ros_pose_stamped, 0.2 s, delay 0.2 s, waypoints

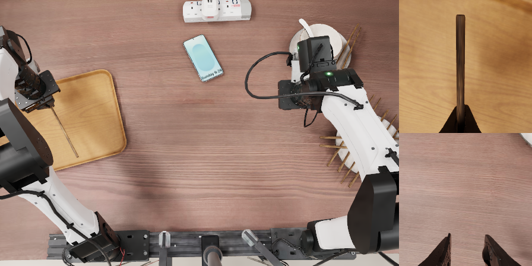R 353 -202 108, 32 6 -94, 3 -100 -5, 23. L 361 420 62, -2 0 -100, 53 -85 -1, 3. Camera 16 18 889, 30 1 -95, -1 -100 -1
right_pose: {position: {x: 0.3534, y: -0.2020, z: 0.1084}, orientation: {x: -0.986, y: -0.010, z: -0.165, w: 0.029}}
right_gripper: {position: 0.0229}
left_pose: {position: {x: 0.3612, y: 0.4200, z: 0.0617}, orientation: {x: -0.962, y: -0.274, z: 0.011, w: 0.001}}
left_gripper: {position: 0.0034}

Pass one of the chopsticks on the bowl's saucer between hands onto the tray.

right_pose: {position: {x: 0.3729, y: -0.2822, z: 0.0984}, orientation: {x: -0.973, y: 0.162, z: -0.164, w: -0.022}}
right_gripper: {position: 0.0238}
left_pose: {position: {x: 0.3516, y: 0.4801, z: 0.0617}, orientation: {x: -0.985, y: -0.174, z: 0.010, w: -0.004}}
left_gripper: {position: 0.0000}
